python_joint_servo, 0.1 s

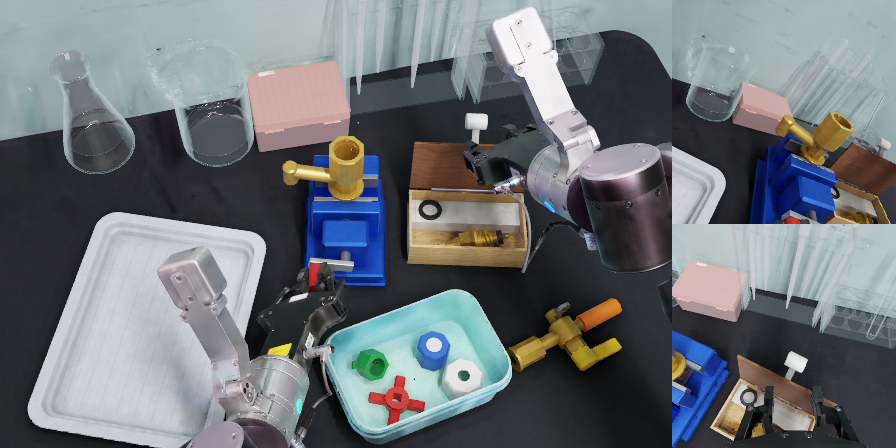R joints 30 26 -24 -94 41 59 -20, 599 -181 154, 76 11 -64, 24 -96 12, 36. L joints -26 27 62 -90 -73 -10 28, 514 17 78, 87 -36 -34, -14 -84 52, 16. Camera 98 59 852, 52 -8 -85, -15 -99 0
right.servo_j([0.518, 0.458, -0.425, -1.633, 0.723, 1.027, -0.355])
right.gripper.move(0.036)
left.servo_j([-0.459, 0.463, 1.086, -1.578, -1.273, -0.167, 0.494])
left.gripper.move(0.016)

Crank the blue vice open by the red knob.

right.servo_j([0.464, 0.303, -0.352, -1.642, 0.713, 1.003, -0.553])
left.gripper.move(0.002)
